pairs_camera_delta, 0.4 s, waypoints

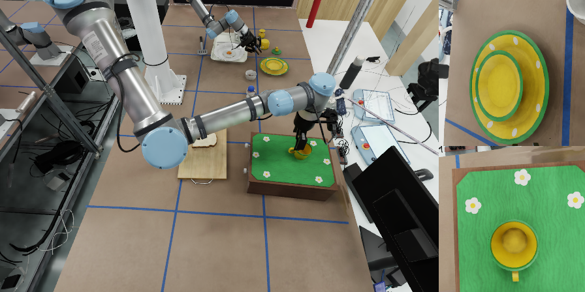R 316 -21 924, 4 55 83, -15 83 -54, 87. L 278 -662 1575, 67 50 56, -74 39 54, 19. Camera 1003, 0 -57 -82

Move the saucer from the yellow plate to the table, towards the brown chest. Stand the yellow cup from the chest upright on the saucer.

R: position x=+38 y=-6 z=+0 rotation rx=-1.1 ry=+1.6 rz=+6.7 grip=+1 | L: position x=+11 y=+36 z=-20 rotation rx=+4.0 ry=+9.6 rz=+4.6 grip=+1
